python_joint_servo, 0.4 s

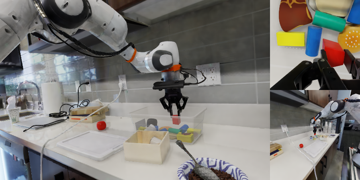R joints -10 41 -7 -80 7 125 -27, 730 -172 87, 8 1 -100, -13 99 0, 31. Camera 7 -501 274, 79 61 -6, 60 -79 -10
arm.servo_j([-0.177, 0.718, -0.121, -1.394, 0.127, 2.185, -0.467])
arm.gripper.move(0.031)

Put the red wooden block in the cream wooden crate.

arm.servo_j([-0.171, 0.697, -0.128, -1.396, 0.114, 2.136, -0.458])
arm.gripper.move(0.000)
